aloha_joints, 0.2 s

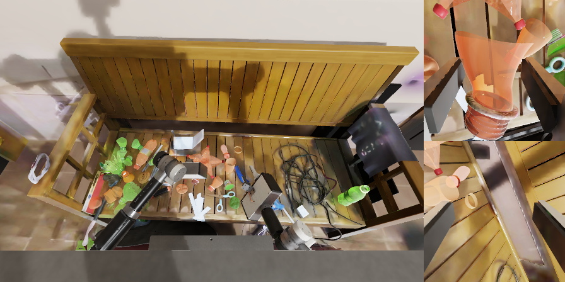R joints 83 -79 -123 -99 -41 29 -8, 469 -146 200, 90 20 -38, 43 -43 80, 51. L joints -86 -104 131 -96 8 82 -34, 484 65 137, 21 -28 -94, -11 -96 26, 36. Torso joints 356. Base. Head 0 57. Camera 145 -1 942, 54 0 -84, 0 -100 0
[-1.499, -1.816, 2.291, -1.680, 0.146, 1.434, -0.592, 0.44, 1.441, -1.373, -2.153, -1.735, -0.720, 0.502, -0.141, 0.63, 0.356, 0.000, 0.000, 0.000, 0.000, 0.998]

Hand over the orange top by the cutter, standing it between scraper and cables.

[-1.634, -1.910, 2.228, -1.539, 0.052, 1.496, -0.625, 0.36, 1.474, -1.322, -2.243, -1.721, -0.805, 0.434, -0.237, 0.61, 0.356, 0.000, 0.000, 0.000, 0.000, 0.997]
